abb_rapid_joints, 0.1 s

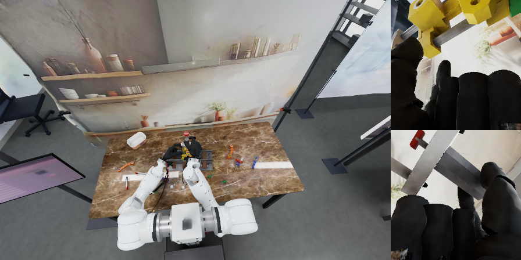R joints -88 -97 61 -105 -46 28 -31, 521 -22 346, 73 64 26, -66 75 3, 23, tips 11 -124 207, 17 -159 189, -24 -127 100, -12 -128 91, 9 -120 81. L joints 63 -66 -45 -61 -10 -40 5, 526 33 216, -9 -96 26, 100 -9 0, 33, tips -28 122 204, -16 159 196, -28 125 101, -16 123 93, 2 118 87. Camera -116 -40 1262, 62 -4 -79, -9 -100 -2
T_ROB_R: MoveAbsJ [-88.5,-97.3,60.9,-105.1,-46.1,28.4,-30.6], vmax, fine, tool0;
T_ROB_R: g_MoveTo 22.8;
T_ROB_R: Set_thumb [11.0,-123.6,206.5];
T_ROB_R: Set_index [16.8,-158.6,189.4];
T_ROB_R: Set_middle [-24.2,-126.8,99.8];
T_ROB_R: Set_ring [-12.4,-128.4,91.3];
T_ROB_R: Set_little [8.7,-119.9,81.4];
T_ROB_L: MoveAbsJ [63.3,-66.2,-45.1,-61.3,-10.4,-39.6,5.4], vmax, fine, tool0;
T_ROB_L: g_MoveTo 33.5;
T_ROB_L: Set_thumb [-28.1,122.0,204.1];
T_ROB_L: Set_index [-15.5,159.1,195.9];
T_ROB_L: Set_middle [-28.3,125.2,100.5];
T_ROB_L: Set_ring [-16.3,122.7,92.8];
T_ROB_L: Set_little [2.3,117.8,86.5];

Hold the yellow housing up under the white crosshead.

T_ROB_R: g_MoveTo 0.0;
T_ROB_R: Set_thumb [10.8,-124.0,206.5];
T_ROB_R: Set_index [16.8,-158.7,189.4];
T_ROB_L: MoveAbsJ [63.4,-66.9,-44.8,-62.4,-9.4,-38.4,6.3], vmax, fine, tool0;
T_ROB_L: g_MoveTo 35.6;
T_ROB_L: Set_thumb [-27.7,122.2,204.0];
T_ROB_L: Set_index [-15.3,158.6,195.7];
